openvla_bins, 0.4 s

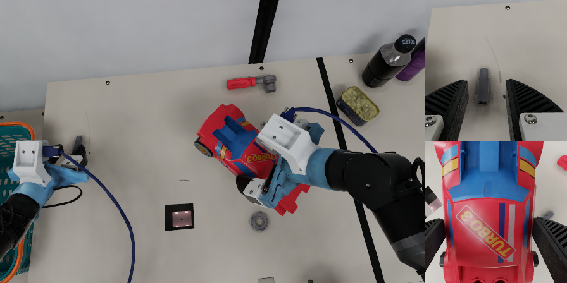R 90 33 573, -47 -4 88, 59 -76 28, 95. L -342 22 704, 4 -53 85, 100 3 -4, 39. Camera 723, -1 -33 -94

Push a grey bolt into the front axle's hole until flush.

128 128 128 128 128 128 144 128 128 127 129 127 127 105
